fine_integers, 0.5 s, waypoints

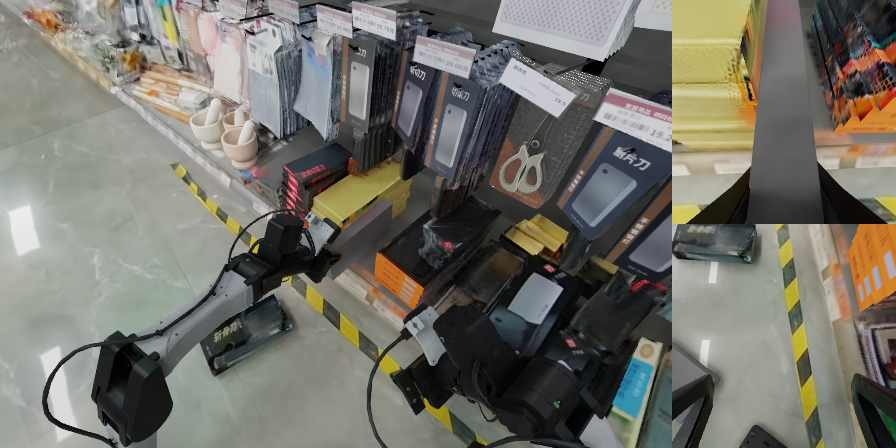R 160 -202 271, 52 34 -78, 55 -83 0, 98. L 443 -73 228, 53 -65 -54, -78 -63 0, 31. Camera -77 -56 886, 68 -4 -73, -8 -100 -2
16007,-20173,27065,-26797,-8111,-9374,9820,44306,-7257,22766,22049,-10504,12132,3078

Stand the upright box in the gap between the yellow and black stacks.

16002,-20176,27077,-26784,-8127,-9393,9820,46750,-8225,20522,23030,-10407,11489,0
